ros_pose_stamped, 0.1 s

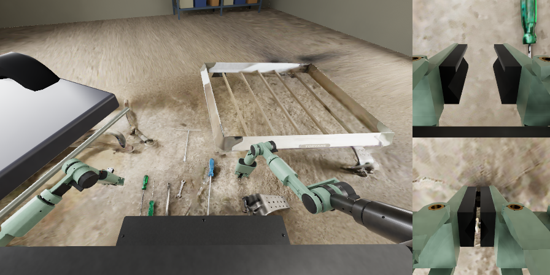R 629 -226 21, 16 2 -99, -23 -97 -6, 3. L 517 447 145, 30 -1 -95, -1 -100 0, 22. Base. Camera 105 -1 957, 67 -1 -74, -1 -100 1
right_pose: {position: {x: 0.6290, y: -0.2262, z: 0.0213}, orientation: {x: -0.990, y: 0.116, z: -0.076, w: 0.021}}
right_gripper: {position: 0.0035}
left_pose: {position: {x: 0.5174, y: 0.4470, z: 0.1455}, orientation: {x: 0.989, y: -0.002, z: 0.150, w: 0.003}}
left_gripper: {position: 0.0222}
base: {forward: 0.0000, left: 0.0000, turn_left: 0.000}

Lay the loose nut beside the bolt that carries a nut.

right_pose: {position: {x: 0.6289, y: -0.2255, z: 0.0192}, orientation: {x: -0.990, y: 0.116, z: -0.076, w: 0.022}}
right_gripper: {position: 0.0185}
left_pose: {position: {x: 0.5174, y: 0.4472, z: 0.1456}, orientation: {x: 0.989, y: -0.002, z: 0.151, w: 0.003}}
left_gripper: {position: 0.0240}
base: {forward: 0.0000, left: 0.0000, turn_left: -0.001}
